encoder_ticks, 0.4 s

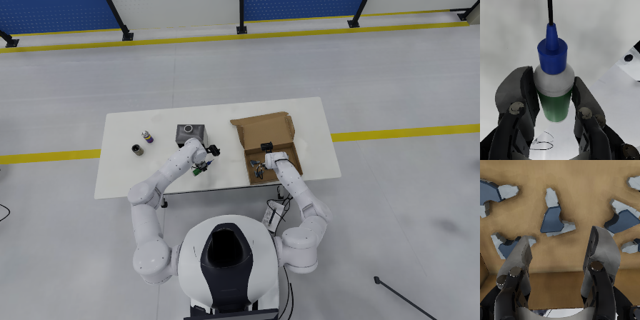R joints -54 -56 53 -89 -50 26 80, 476 -252 56, 27 1 -96, 6 -100 1, 59. L joints 17 -68 -10 -67 22 -17 -81, 481 138 87, 0 0 -100, -87 -50 0, 36. Camera 2 -45 1335, 38 -3 -93, -8 -100 -1
1438,1414,2653,1039,1477,2348,2962,59,2237,1278,1939,1289,2297,1858,1125,36

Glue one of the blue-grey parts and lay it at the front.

1438,1414,2653,1039,1477,2348,2962,59,2224,1409,1915,1080,2295,1850,1246,22
